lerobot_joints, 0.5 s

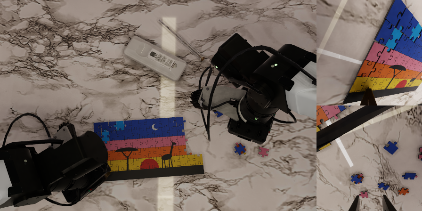R joints 44 103 73 -61 -2 -27, 226 -179 70, -3 2 -100, 94 -34 -3, 29. L joints -66 93 41 -10 1 -100, 143 88 17, 20 -43 -88, 52 -71 47, 0. Camera -2 -4 859, 32 -1 -95, 2 -100 2
{"right_j1.pos": 44.2, "right_j2.pos": 102.7, "right_j3.pos": 72.6, "right_j4.pos": -60.5, "right_j5.pos": -2.2, "right_j6.pos": -26.7, "right_grip.pos": 31, "left_j1.pos": -65.7, "left_j2.pos": 92.6, "left_j3.pos": 40.7, "left_j4.pos": -10.2, "left_j5.pos": 0.8, "left_j6.pos": -100.3, "left_grip.pos": 0}

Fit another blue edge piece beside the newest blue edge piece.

{"right_j1.pos": 39.0, "right_j2.pos": 100.8, "right_j3.pos": 63.6, "right_j4.pos": -53.3, "right_j5.pos": -1.1, "right_j6.pos": -15.4, "right_grip.pos": 35, "left_j1.pos": -65.4, "left_j2.pos": 93.1, "left_j3.pos": 40.6, "left_j4.pos": -11.4, "left_j5.pos": 1.2, "left_j6.pos": -100.2, "left_grip.pos": 0}
